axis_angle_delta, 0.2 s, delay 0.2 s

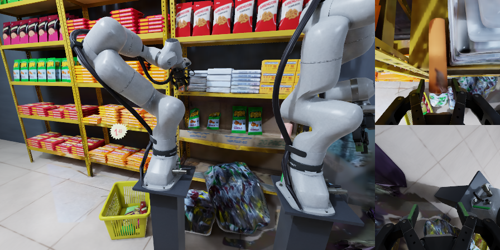R 131 -578 682, -50 -1 -87, -64 68 36, 82. L 471 342 917, 57 0 -82, -6 -100 -4, 61. Camera -731 19 1032, 93 22 -29, 23 -97 -1

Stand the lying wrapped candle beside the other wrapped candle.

right position: 0.0 0.0 0.0; gripper: 8.2
left position: 0.5 -0.2 0.0; rotation: 0.03 0.93 -0.38 7.0; gripper: 3.8
